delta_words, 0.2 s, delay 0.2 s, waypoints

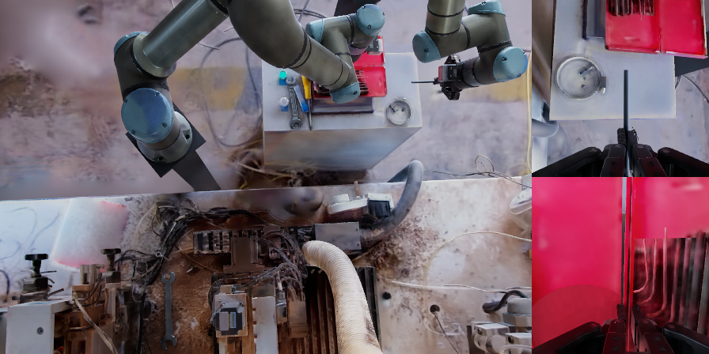R 233 1405 587, -9 100 -1, 4 -1 -100, 9. L 518 1326 511, -18 96 23, -3 -24 97, 5. Camera 1658, 0 99 16, 100 0 0

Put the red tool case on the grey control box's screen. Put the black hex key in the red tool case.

R right 8 down 18 away 1 tipaway 0 close 9 L right 0 tipaway 0 close 5
